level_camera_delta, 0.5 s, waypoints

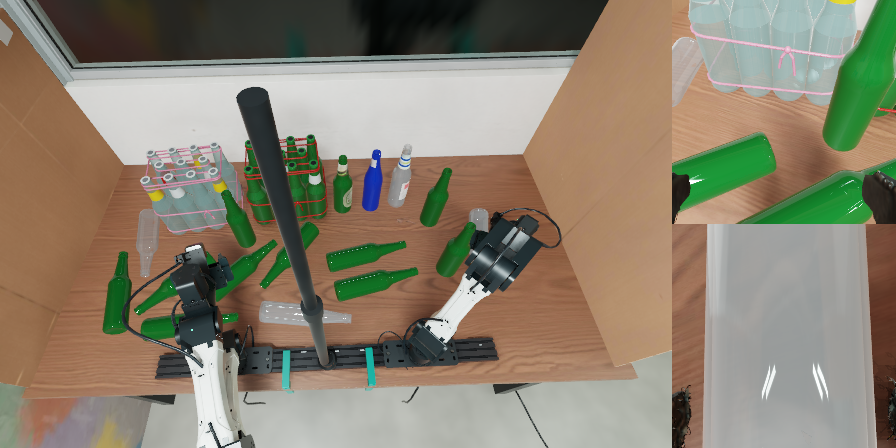R 464 976 557, -9 82 57, 94 26 -23, 91. L -359 796 400, -31 43 85, 94 1 34, 90. Camera 1008, -1 84 55, 100 1 0

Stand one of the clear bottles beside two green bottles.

R503498505500502498501 L501500500500500500501
